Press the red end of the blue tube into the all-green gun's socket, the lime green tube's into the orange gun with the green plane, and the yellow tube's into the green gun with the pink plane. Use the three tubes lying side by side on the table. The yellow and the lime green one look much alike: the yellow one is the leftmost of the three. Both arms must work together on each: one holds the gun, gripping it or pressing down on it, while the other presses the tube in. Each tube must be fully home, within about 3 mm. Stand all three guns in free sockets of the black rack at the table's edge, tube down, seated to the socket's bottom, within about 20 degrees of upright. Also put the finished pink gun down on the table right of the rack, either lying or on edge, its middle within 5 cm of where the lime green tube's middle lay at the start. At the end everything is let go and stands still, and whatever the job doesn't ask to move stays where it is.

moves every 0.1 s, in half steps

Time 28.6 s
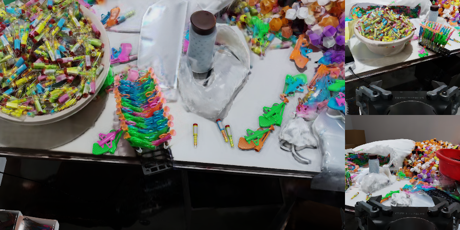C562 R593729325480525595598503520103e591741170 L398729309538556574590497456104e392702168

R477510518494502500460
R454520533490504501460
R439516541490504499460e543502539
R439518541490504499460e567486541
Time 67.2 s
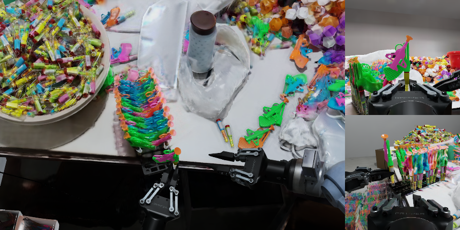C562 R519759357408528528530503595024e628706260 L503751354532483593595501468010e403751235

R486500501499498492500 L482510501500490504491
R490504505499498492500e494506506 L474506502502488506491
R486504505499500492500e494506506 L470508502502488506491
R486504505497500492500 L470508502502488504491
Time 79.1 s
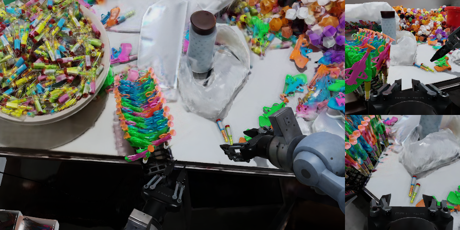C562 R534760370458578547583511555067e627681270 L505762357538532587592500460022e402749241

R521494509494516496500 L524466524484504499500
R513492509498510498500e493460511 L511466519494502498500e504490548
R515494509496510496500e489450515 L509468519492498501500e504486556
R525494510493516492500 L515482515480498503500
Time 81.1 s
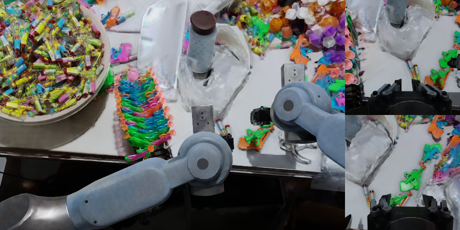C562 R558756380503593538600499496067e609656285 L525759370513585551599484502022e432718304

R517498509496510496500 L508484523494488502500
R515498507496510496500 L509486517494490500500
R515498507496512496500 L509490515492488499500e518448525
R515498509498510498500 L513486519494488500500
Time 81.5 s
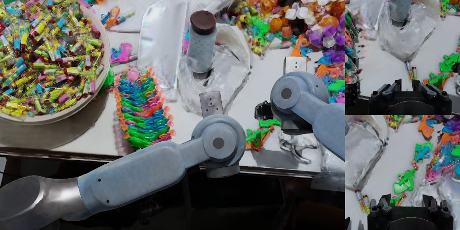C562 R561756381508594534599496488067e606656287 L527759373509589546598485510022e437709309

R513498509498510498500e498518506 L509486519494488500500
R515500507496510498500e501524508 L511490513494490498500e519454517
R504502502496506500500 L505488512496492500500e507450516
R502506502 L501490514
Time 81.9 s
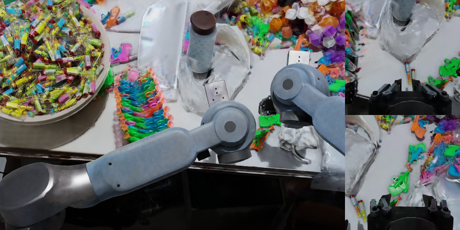C562 R564755383511594532598494483067e606658288 L529759374506591541598486517022e441702312

R498508502 L505496512
R500510502e506524502 L503500508500498500500e499466508
R500510502e508528501 L504500506e499454510
R500512500 L499494514502496500500
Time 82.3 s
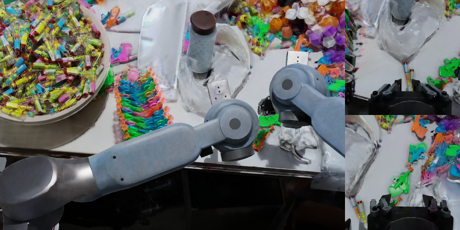C562 R564757383511594532598494483067e606661289 L529760375505591541597487518022e441696313

R502510502 L499498512
R502510504500502500500 L503498510e502468506
R502510502 L506498506e505462508
R500510502e502524504 L499494512502498502500
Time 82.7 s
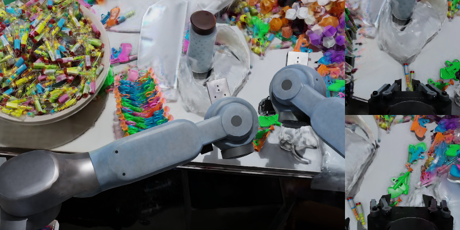C562 R565758384512594532598493483067e606663289 L530762377505591540597486519022e442692314

R502512502498502500500e504526504 L503498510
R502514500 L507500508500498500500
R500508502 L504498506
R498504500 L504496502e502484502
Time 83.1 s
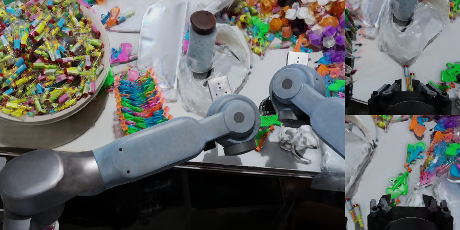C562 R565760384512594531598493482067e606666289 L530763378504592539597487520022e443692314

L504494500e500484502
L500490504
L502490502
L504492502
L504492502
L504492502
L504490502
L504490502
L504492502
L504494502
L504494502
L502492502
L502492502
L502494502
L502494502
L502494502
L502494502
L502494502
R492506503 L500500502
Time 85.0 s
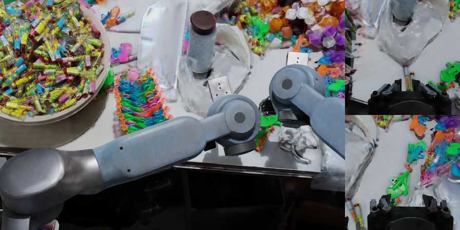C562 R565760384512594531598494482067e606666290 L530762378504592540597487520022e443690314

R486510503 L498506504
R482512503498500502500 L496510504
R486510505 L492514503
R488508505e498520504 L492516503
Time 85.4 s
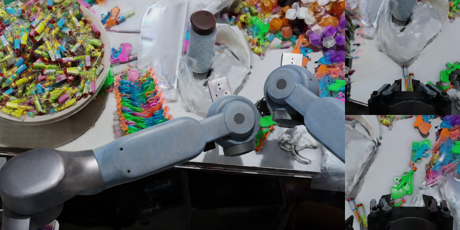C562 R562762385511595530598494482067e604667291 L530764379505591540597486520022e443691314

R488508503500498502500e498522504 L492514503
R488510503 L492512503
R496508504 L494510504
R498508504 L494512504
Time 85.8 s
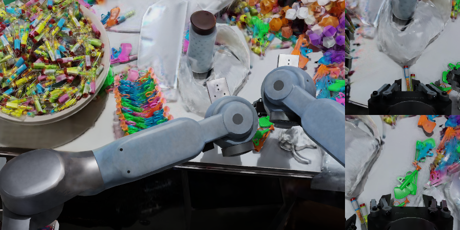C562 R561764385510595530598495483067e604670291 L530765379505591540597486520022e443691314

R498508504 L496512502
R498510504 L498510502
R498510504 L498510502
R500510504e498518502 L500510502
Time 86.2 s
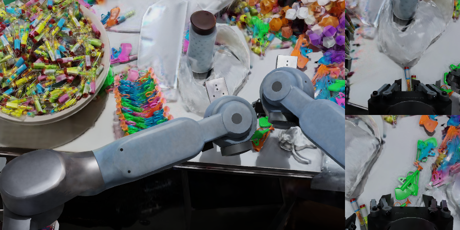C562 R560766386510595531598495483067e603671292 L529767380504591540597486520022e443692314

R500510504e498518502 L500510500
R500510502 L500510500
R502508504 L500510500
R498508504 L500510500
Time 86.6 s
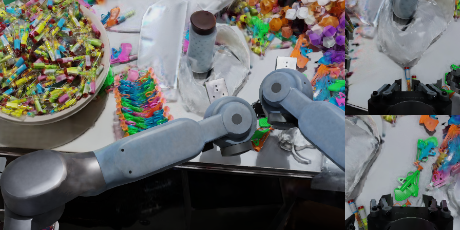C562 R560768386510595530598495483067e603674292 L529768380504591540597486520022e444692314

R498508504 L500510502
R498506504 L498508500
L498506498
hold
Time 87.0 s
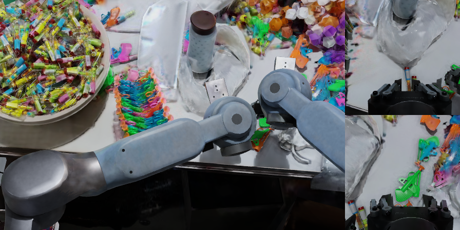C562 R560769387510595530598495483067e603674293 L529769381504591540597486520022e444693314

hold
hold
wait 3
L500508504
L501516508
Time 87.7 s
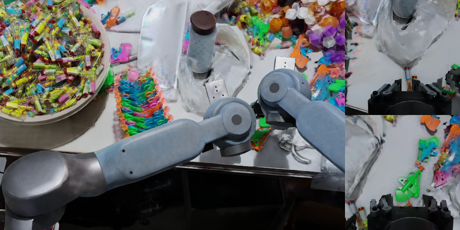C562 R560769387510595531598495483067e603674293 L529769381504591540597486520022e444693314

L500518506
L500516504
R502508502 L502514504
R502518506 L502514504
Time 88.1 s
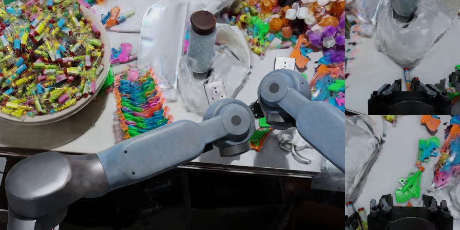C562 R560769387510595531598495483067e603674293 L529773382504591540597487520022e445694314

R502522506 L502510502
R502520504 L500506500
R502518504 L500506500498500500478
R502518504 L500508500498500500478
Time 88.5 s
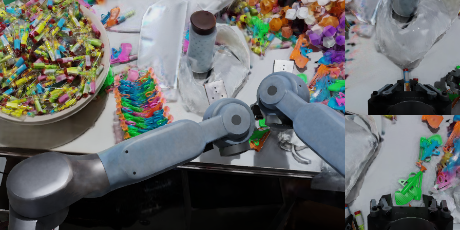C562 R560773388510595531598495483067e601677294 L529773383504591540597487520012e445695314

R502510502 L500506498498500500488
R502506500 L502504496500500500491
R502506498498500500460 L502504496500500500491
R502506496498500500460 L502502496498500500491
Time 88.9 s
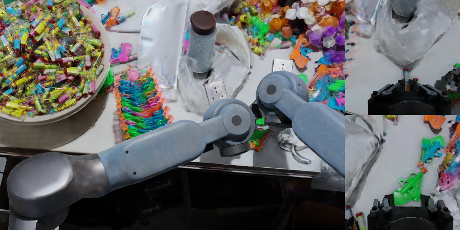C562 R559774389509595531598496483057e601677294 L529773383504591540597486520010e445695314

R508508493498502500460 L500490494
R508508493498502500460 L499480492
R508508495498500498460 L502472494502502498491
R508508495498500498460 L500470496
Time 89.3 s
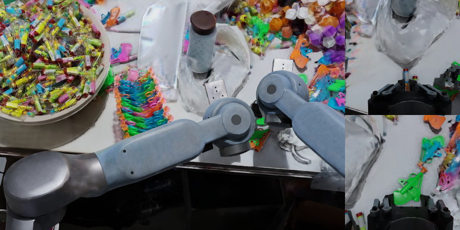C562 R559774389509595531598496483056e601677294 L529770381505592540597486520010e444694314

R508508495 L500480498
R508508493 L504482494504500496491
R508506493 L503484490505502492491
R508506495 L503486488505504490491
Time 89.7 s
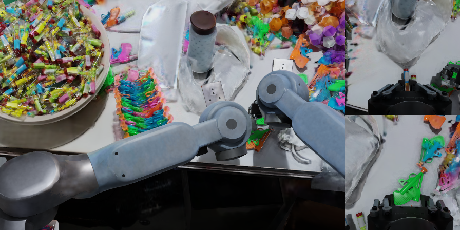C562 R559774389509595531598496483056e601677294 L529767380508590542597482518010e440693313

R508506495 L503490486505504492491
R508506493 L503492488504504494491
R508502493 L505494490504504496491
R506496494 L502496494504502496491
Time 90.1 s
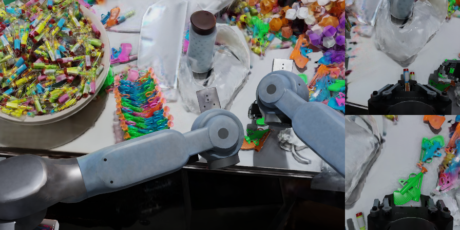C562 R560774389509595531598496483056e601677294 L530766378513589545596478515010e436694313

R506494494 L503498492504502494491
R502490496 L502498494
R500488498 L502498494502502496491e486492499
R500486498 L502496494504502496491e486492497
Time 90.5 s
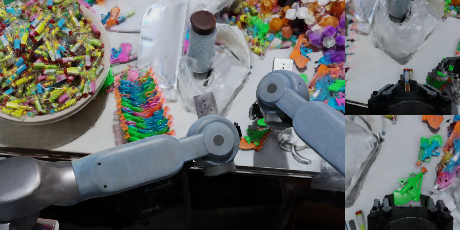C562 R560773388510595530598495483056e601676294 L531766376517587546596474513010e433694312

R500486498 L498496496504502496491
R498486498 L502496494504502496491
R498486498 L500498494504502496491
R498484500 L501500492
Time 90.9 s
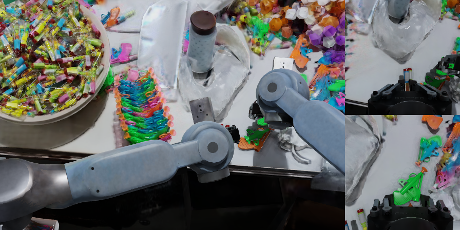C562 R560771388510595530598495483056e601675294 L531765375520585548595471511010e430694311

R498484500502500502490 L500500494502502496491
R498484500 L502500494504502496491
R498488500 L498500496
R498492500 L502500496
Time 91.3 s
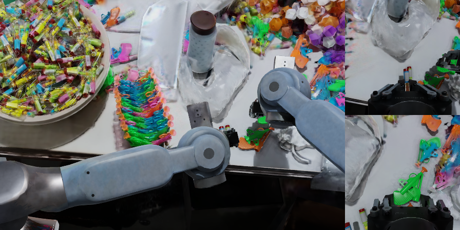C562 R559769388509595531598496483056e602675293 L531766374522584550595469509010e428695311

R500494500
R500494500
R500494500
R500496500
R500496500
R500494500
R500496500
R502496500
R502494500
R500494502
R500496502
R500496502
R492488495502498504490 L500498494504502494491
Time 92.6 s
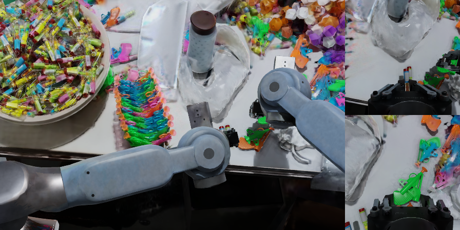C562 R559769387509595531598496483056e603674293 L531765374523583550594468509010e427695310

R483480489505496508490 L501498488505504492491
R481474487507494508490 L501502482505506492491
R481474487507492508490 L507500479507506489491
R479476486505494510490 L503502480507506491491
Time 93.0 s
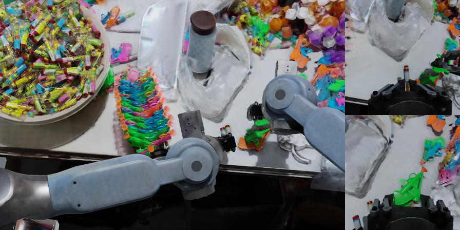C562 R556766385503594534599501486056e607673290 L531764372530579553592462505010e422696308

R485480489504496506490 L503506482504506494491
R483482489504494506490 L503504484504504494491
R479480486507494510490 L501502486506504494491
R481478485507494510490 L503502480505506492491
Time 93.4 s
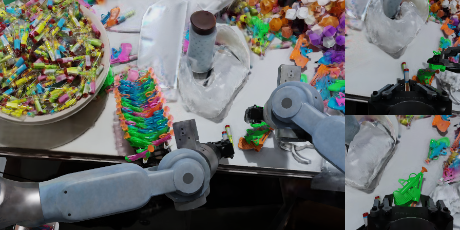C562 R553762382496593538599508490056e612673286 L532764370536575556590456500010e417698306

R477480484507492510490 L501502482505506492491
R477478484507492510490 L501504482505504492491
R479480482507494510490 L503504482505504492491
R485484491504496506490 L503506484504504496491
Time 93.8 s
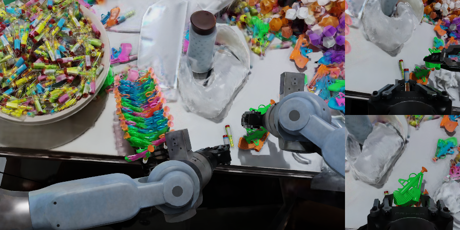C562 R549759379489590541599514495056e616673282 L533764367542570558587451496010e413700303

R485486489505494508490e513486485 L501504484506504496491
R483482487509492511490e520486476 L505500482507506491491
R485482483509492509490 L502504476507506489491
R480482479509492511490 L502502476507506489491
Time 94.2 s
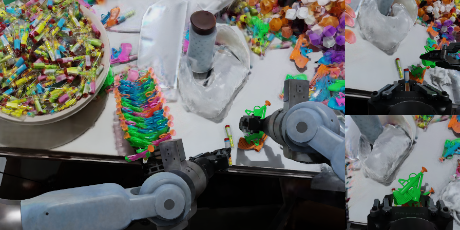C562 R546757377482588545598520500056e619671278 L533763365548564560584446490010e409702301

R481484485507494510490 L502506478505506492491
R485488485509492513490 L502504476507508489491
R479486484511486517490 L504502470511510483491
R487490481511488517490e527500464 L502504468511508485491e467530466
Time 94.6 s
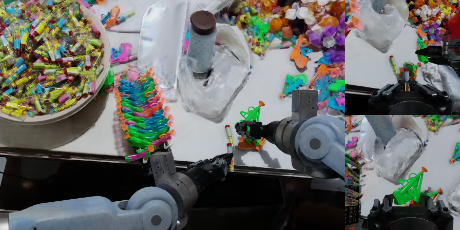C562 R542754374468581550594531510056e625673271 L534762361558553562577439481010e403705296

R485492487511488517490e524500466 L501506464511508485491e471530466
R493496490511486517490 L507500463511510481491
R497498492511488517490 L502504468511508485491
R497500490511490517490 L502506468511508485491
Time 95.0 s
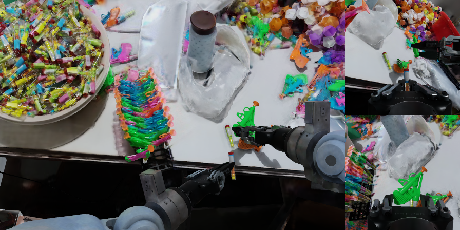C562 R540752373453571553588542522056e630675265 L535760355567539563567432470010e398710290

R491498489511488519490 L505504466511510483491
R493500488511490517490 L502506468509510485491
R489498489513488519490 L499508482505504492491
R483496481516484525490 L496510494
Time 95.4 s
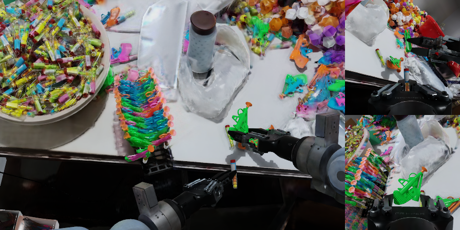C562 R536751371438556554578551536056e633679260 L536760351573529561560429463010e395712286

R495502488509492515490 L500506496
R497504488507494512490 L502502498
R481488485511488517490
R487496483509490515490
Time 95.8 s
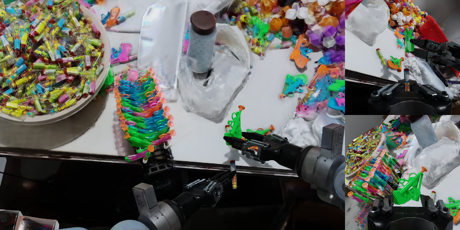C562 R533750367428545553568557546056e634682257 L536761351573529562560429463010e395713286

R489498487511490515490 L502502496
R487496485511490515490 L502502496
R491500487507492512490 L502502498
R489498489507494512490
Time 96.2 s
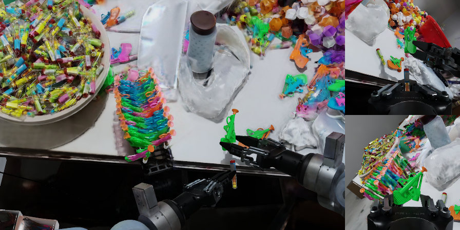C562 R529748364420533550559559555056e634685257 L536761351573529562560429463010e395712286

R496500496504498506490 L502498502
L503494508
L501492512
L501490512
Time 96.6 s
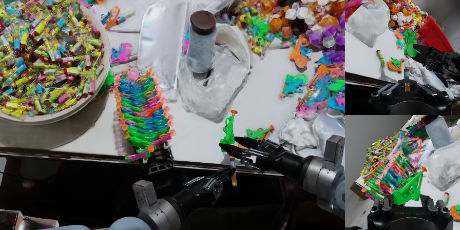C562 R529749364419531550558560556056e634686257 L535760352573529561560429463010e395712286

L501492510
L503492508
L503492508
L502494506
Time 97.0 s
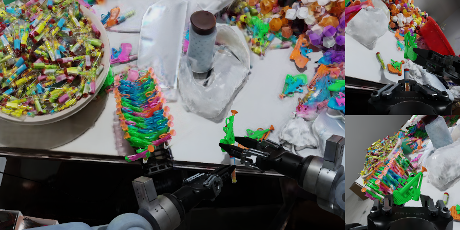C562 R529749364419531550558560556056e634686257 L535759354573529562560429463010e395712286

L501492508
L503492508
L501492510
L502494506
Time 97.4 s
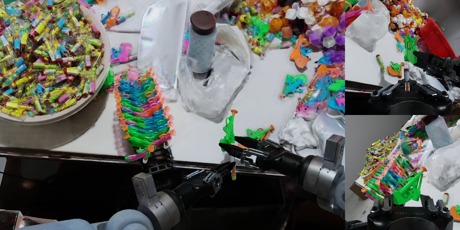C562 R529749364419531550558560556056e634686257 L535758355573529561560429463010e395711287

L502494506
L502494506
L501492508
L503492508
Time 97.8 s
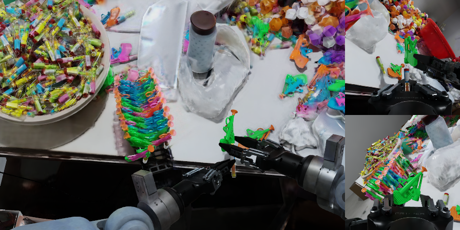C562 R529749364419531550558560556056e634686257 L535758356573530561560429463010e395711287

L503492510
L502494506
L502494502
L502496500
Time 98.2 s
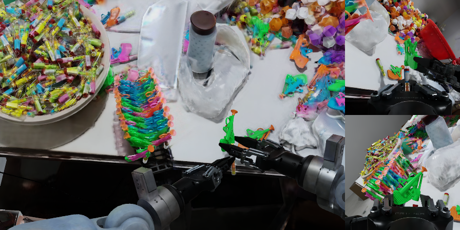C562 R529749364419531550558560556056e634686257 L535757358573529562560429463010e396710287

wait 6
L500496502
L500494506
L501492508
L499494510
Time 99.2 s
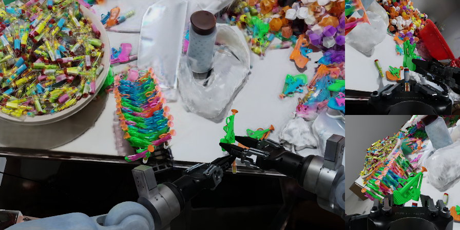C562 R529748364419531550558560556056e634686257 L536756358574529561559429463010e396710288

L499496510
L499496508
L499494512
L497490518
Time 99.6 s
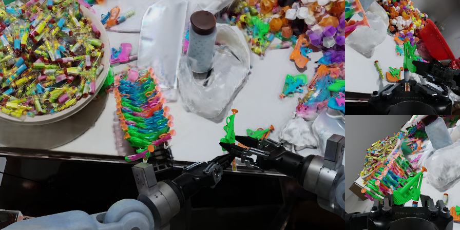C562 R530748364420531550558559556056e634686257 L535755359574530561559429463010e396710288

L497490518
R498500496 L497490516
L499494510
R498502496 L499494510
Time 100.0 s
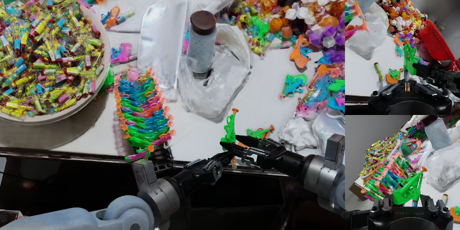C562 R530748365420531551558559556056e634686257 L536755360574530561559429463010e396709288

R498502496 L498496506
R496502496 L498498502
R496502496 L498500498
R498502496 L498502498
R498502496
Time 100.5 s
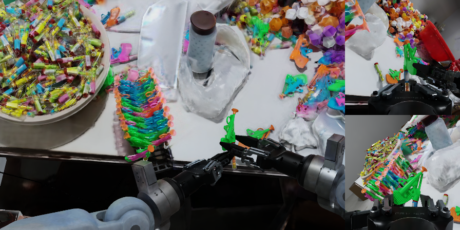C562 R530748364419531551558559556056e634686257 L535755360573529561559429463010e396710288

hold
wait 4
R496498494514494501490 L496498498514498503491
R491492489530492504490 L492496499527494506491
R491498485532492504490 L494502494529492506491
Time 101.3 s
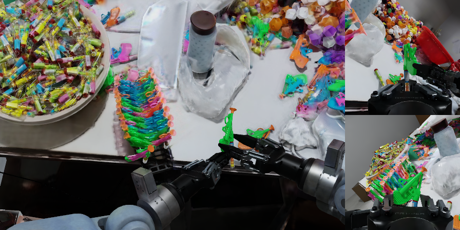C562 R528746363417522551555551566056e634687256 L534753360571522567562436455010e396711288

R493500484532492502490 L494502494531492506491
R493498484532492502490 L494500496531492506491
R493500486532492502490 L494502498529494506491
R493500488532492502490e492534503 L494500498529494506491e509542483
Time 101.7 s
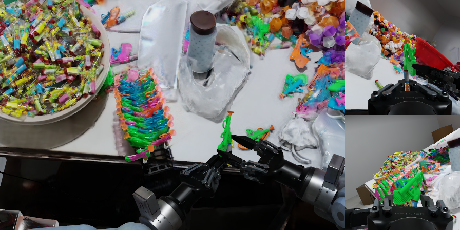C562 R527744361414510551551535579056e634690256 L533752360567510574567448446010e398713288

R491502489532492502490e490538503 L492500499531492506491e510552475
R491500489534492503490 L492498501530490504491
R493500490534494503490 L494496500530492504491
R493502490532494502490 L494498500530492504491e514546475
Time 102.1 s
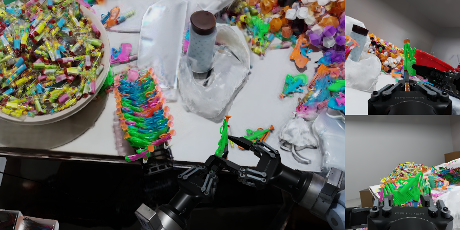C562 R525742358411493546545512589056e631698258 L530750359562492578572468439010e401722284

R493502488532494502490 L494498500531492506491e513554465
R493502490534494501490e482556499 L492496503528492504491
R491502491536492501490e480566495 L492496503530492504491
R498504496520496503514 L498498502516496503491e510536473
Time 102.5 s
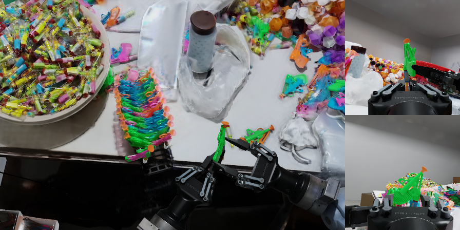C562 R523742356410482539541491591057e628707258 L529749359559477578576483437010e403730280

R502508502504500502512 L502504502e502530470
R510504495500500500509
R526504496e508524467
R536504493e509528459
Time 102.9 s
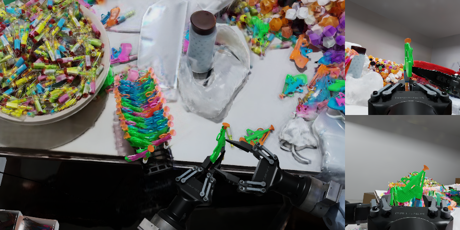C562 R525743354409482537539490592067e628710256 L529749359559477578576484437010e403734276

R532504498 Le502522476
R518506503500502496460 L490502499502500502491e491522465
R508506505498502494460 L474506496504500502491
R505502508498502494469e501516482 L466510497504502504491
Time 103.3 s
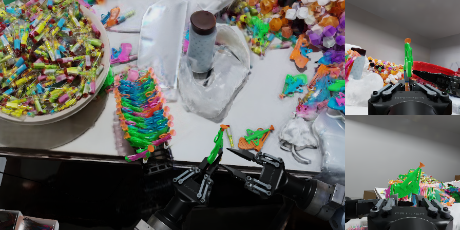C562 R527745353408485537539491592032e629711253 L526749358560475576576486436010e402736271

R502504506498500494488e499522480 L467510494504502504491
R504502506498502496500 L467510494506502504491e479506465
R502504504500500494500 L471512492506504504491e481512459
R502504504500500494500 L464514499504500504491
